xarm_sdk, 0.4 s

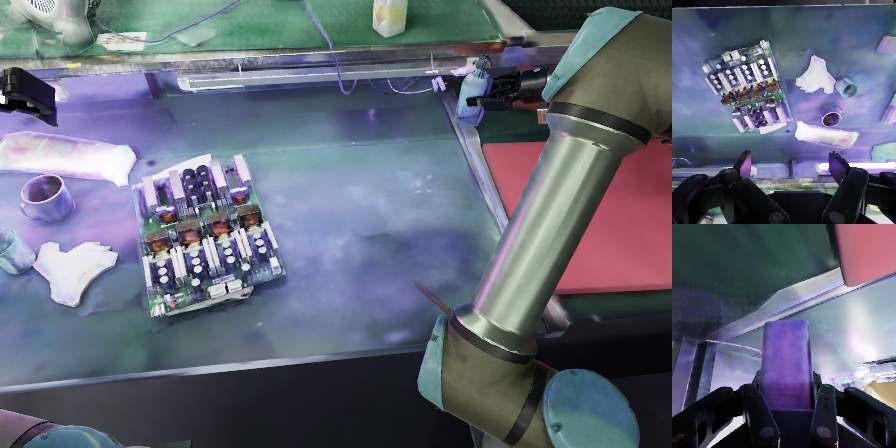R 762 -416 104, 47 75 -47, -83 55 6, 54. L 372 356 430, 50 -2 -87, 4 100 -1, 87. Camera -115 14 807, 60 -7 -80, -11 -99 0
right.set_servo_cartesian([761.6, -415.8, 104.3, 173.1, 61.7, -129.7])
right.set_gripper_position(522)
left.set_servo_cartesian([371.7, 355.5, 429.6, -179.6, 29.7, 178.2])
left.set_gripper_position(844)

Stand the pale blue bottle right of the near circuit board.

right.set_servo_cartesian([761.9, -418.0, 106.2, 173.7, 61.6, -129.2])
right.set_gripper_position(136)
left.set_gripper_position(850)
